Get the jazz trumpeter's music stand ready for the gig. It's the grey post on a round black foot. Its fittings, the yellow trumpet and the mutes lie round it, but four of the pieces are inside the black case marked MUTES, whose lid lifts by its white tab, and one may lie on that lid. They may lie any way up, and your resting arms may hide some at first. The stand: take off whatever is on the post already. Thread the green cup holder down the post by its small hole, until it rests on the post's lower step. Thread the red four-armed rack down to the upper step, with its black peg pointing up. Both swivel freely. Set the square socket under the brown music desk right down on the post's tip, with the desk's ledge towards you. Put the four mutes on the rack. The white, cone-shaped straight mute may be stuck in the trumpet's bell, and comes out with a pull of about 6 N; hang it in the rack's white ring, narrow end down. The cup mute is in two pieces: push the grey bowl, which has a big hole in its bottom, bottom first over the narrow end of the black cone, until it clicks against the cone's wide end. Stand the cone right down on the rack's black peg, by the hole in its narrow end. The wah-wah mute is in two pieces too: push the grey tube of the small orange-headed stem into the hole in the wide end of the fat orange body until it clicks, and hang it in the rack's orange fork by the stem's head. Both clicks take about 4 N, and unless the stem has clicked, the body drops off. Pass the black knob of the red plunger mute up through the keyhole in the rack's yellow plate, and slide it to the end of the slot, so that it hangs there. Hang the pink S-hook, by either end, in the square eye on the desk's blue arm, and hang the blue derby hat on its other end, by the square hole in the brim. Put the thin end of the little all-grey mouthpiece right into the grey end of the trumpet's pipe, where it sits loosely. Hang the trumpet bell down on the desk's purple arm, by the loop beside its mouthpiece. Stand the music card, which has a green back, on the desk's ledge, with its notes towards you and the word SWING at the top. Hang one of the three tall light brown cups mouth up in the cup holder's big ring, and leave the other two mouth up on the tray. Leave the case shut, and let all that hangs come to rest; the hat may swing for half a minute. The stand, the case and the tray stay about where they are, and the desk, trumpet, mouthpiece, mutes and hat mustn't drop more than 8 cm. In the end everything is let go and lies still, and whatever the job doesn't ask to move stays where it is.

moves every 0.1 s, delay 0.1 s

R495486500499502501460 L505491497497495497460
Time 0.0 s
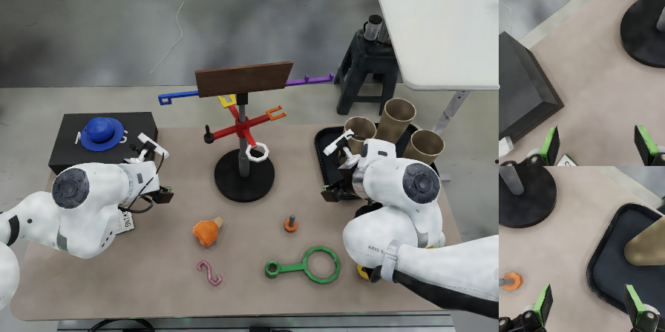C558 R561714369483583552580481556087e604612240 L442716371518584552584515447087e397611242

R490472499497505503460 L509482494494491493460
R486457498495507504460 L514471492492488491460
R486454498495508504468 L514470491491487490460
R485454499495508504478 L515471490491487491468
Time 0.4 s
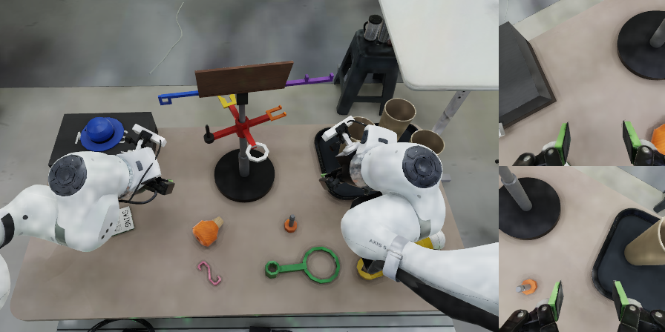C558 R556702369483585550585488551059e605612234 L446708368520586547592501460060e396611237

R484455499495508504488 L516471490491486491478
R485454499495508504500 L515470490491486491488
R485454499495508504500 L515469490491486491500
R492474499497504503500 L514468490491485492500
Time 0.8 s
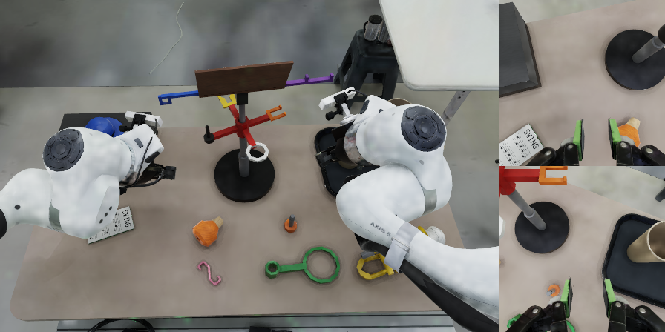C558 R550682369483587546591496541042e605613230 L453696364523589540597484481032e395612232

R498493499 L515469489491485493500
R502505500 L509481494495492496500
L508481494495492496500
L511477492493487494500
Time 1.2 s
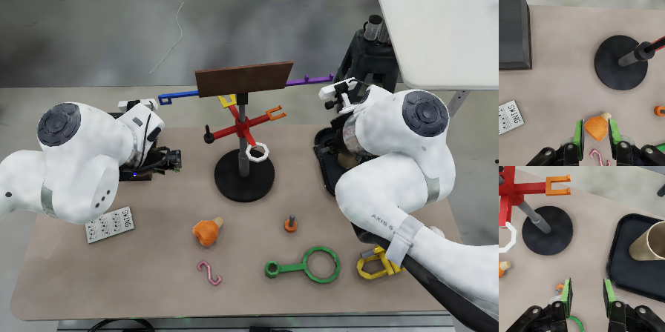C558 R548678368482587545592499539042e604613230 L458685361524590535596474501032e396612229

L510477493495492496500
L509478493495491496500
L510478493493486494500
L511478493495491497500
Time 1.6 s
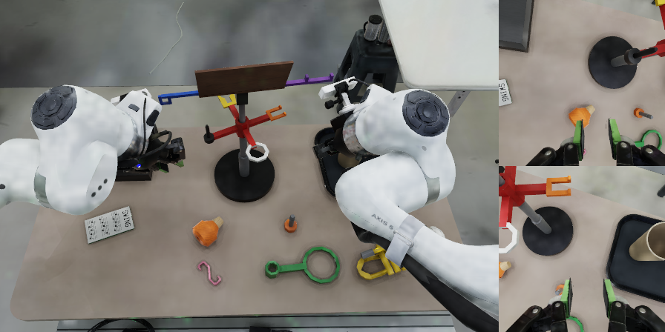C558 R548678368482587545592499539042e604613230 L462676358526591531592467519032e397613228

L510477493495491497500
L511476494493487495500
L511478494495491496500
L511478495495491497500
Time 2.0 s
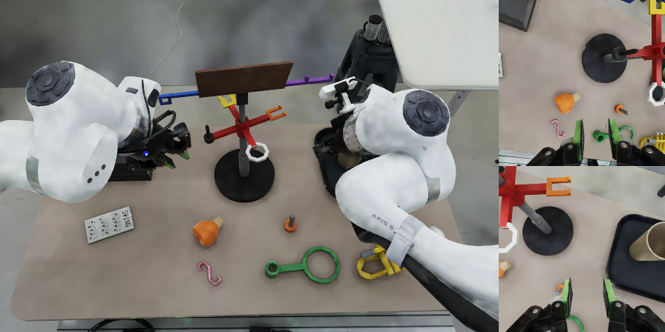C558 R548678368482587545592499539042e604613230 L468666355527592528586463536032e398613228

L512477495493486495500
L511477495495491497500
L511477496495491498500
L512476497494485496500
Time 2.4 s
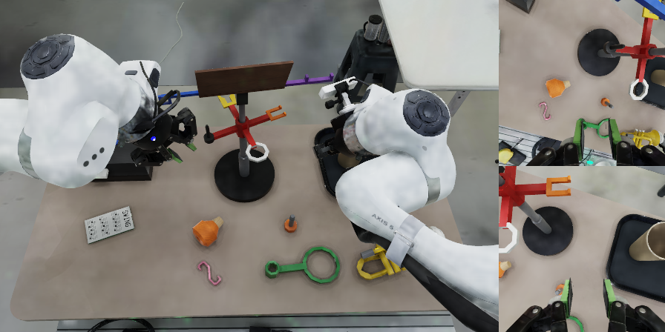C558 R548678368482587545592499539042e604613230 L472656352528593525575462554032e400612230

L512478497496490497500
L511478498496490498500
L513476499494485496500
L512478499496490497500
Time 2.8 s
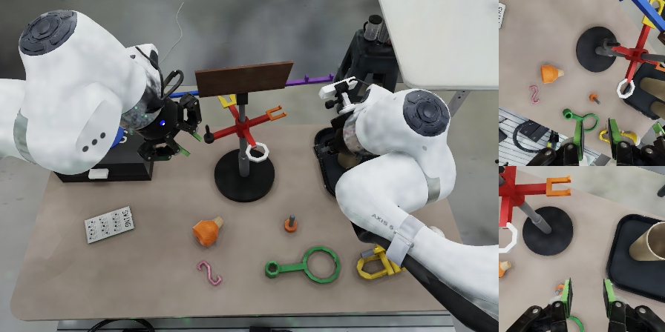C558 R548678368482587545592499539042e604613230 L477648351529593524563463568032e402612232

L511478500496490498500
L513477503495484497500
L513480502497490498500
L511481504498490499500
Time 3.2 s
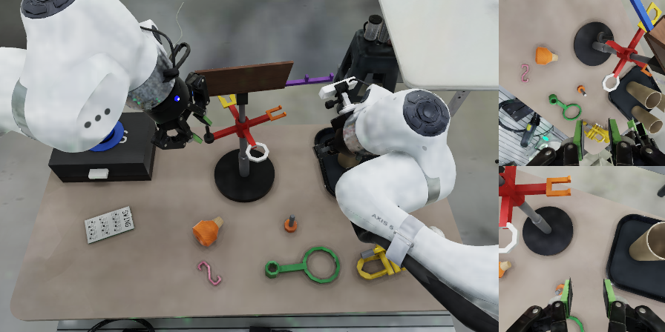C558 R548678368482587545592499539042e604613230 L483638352529593523548465580032e404611237

L513478508497484497500
L520471513497482497500
L518474516497482498500
L517480521499482498500
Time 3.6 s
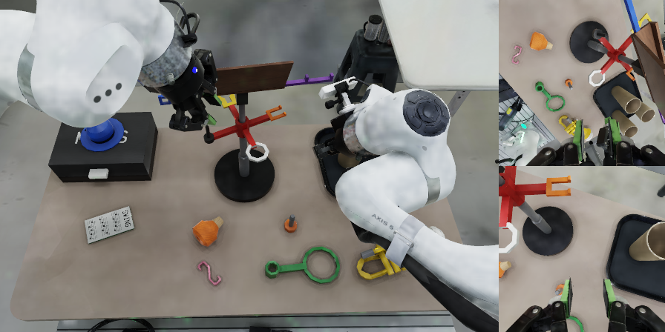C558 R548678368482587545592499539042e604613230 L489628356528593526527467590032e407611246

L518481522501483498500
L516486526502485498500
L514489528502486498500
L508494517501492499500
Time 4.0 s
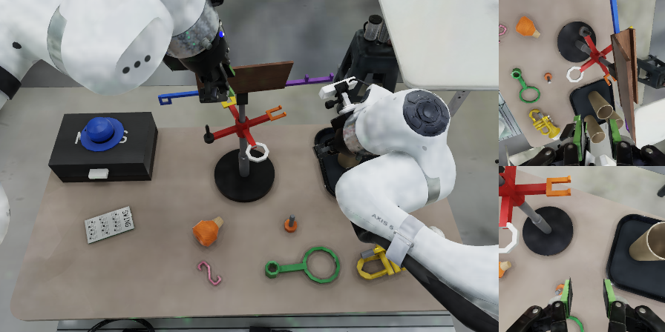C558 R548678368482587545592499539042e604613230 L496622366524591534503465594032e411612259

L507496514501494500500
L505497516502492500500
L508499520502493499500
L505500512501496499500
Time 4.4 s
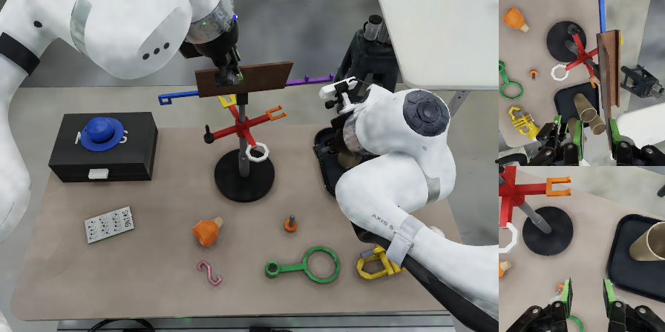C558 R548678368482587545592499539042e604613230 L500621375521590538491463592032e413615268

L502501506
L503505504
L503508506
L503506506500499500500
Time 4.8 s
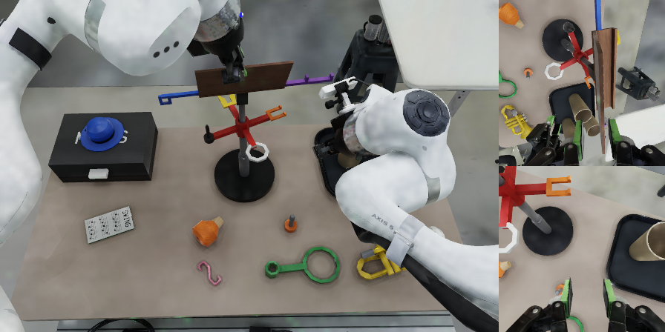C558 R548678368482587545592499539042e604613230 L500623377520590539489463592032e414616270

L501504504
L502504504
L502505505501499500500
L502505505
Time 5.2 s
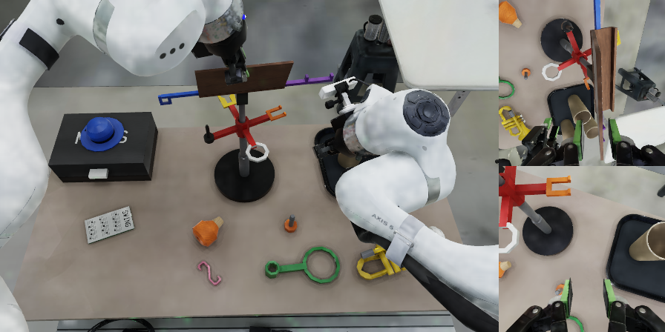C558 R548678368482587545592499539042e604613230 L501625379520590539489463592032e415616272

L501502502
hold
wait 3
L501507504499499500500
L502513508498499500500
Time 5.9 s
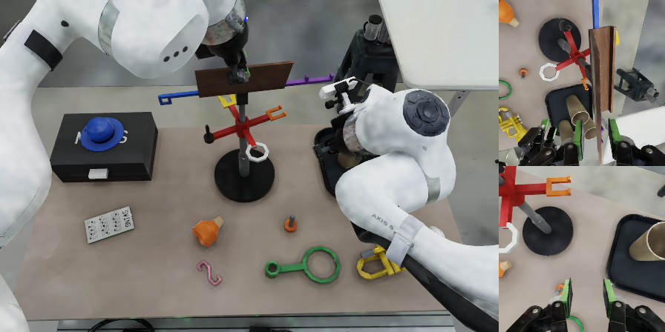C558 R548678368482587545592499539042e604613230 L501626380520590539488462592032e415616272

L503515510
L502506507499500499500
L501503503
L502505502
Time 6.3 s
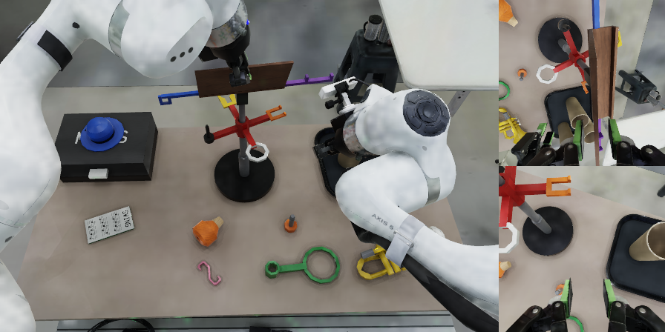C558 R548678368482587545592499539042e604613230 L502631383519591538487464592032e415617274

L503509503
L502507503
L501506503
L501506502
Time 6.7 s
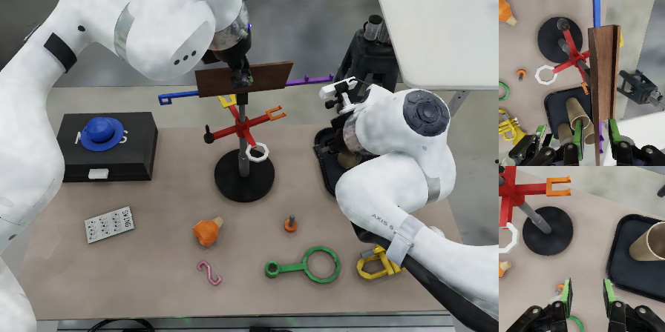C558 R548678368482587545592499539042e604613230 L503633384519591537487465593032e415617275

L502506502
L501503501
hold
L500500500500500500468
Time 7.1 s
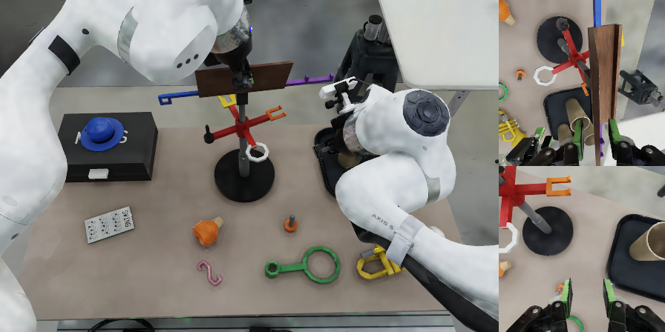C558 R548678368482587545592499539042e604613230 L503635384520591537487465593032e415617275

L500500500500500500468
L500500500500500500471
L500500500500500500481
L500500500500500500491
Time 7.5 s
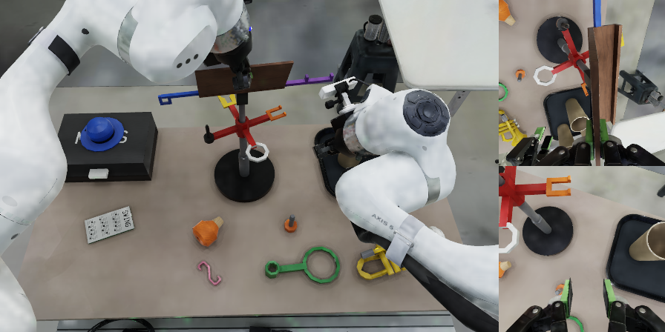C558 R548678368482587545592499539042e604613230 L503635384520591537487465593008e415617275

L500500500500500500495
L500500500500500500495
L500491500500500500495
L500482500
L500476500
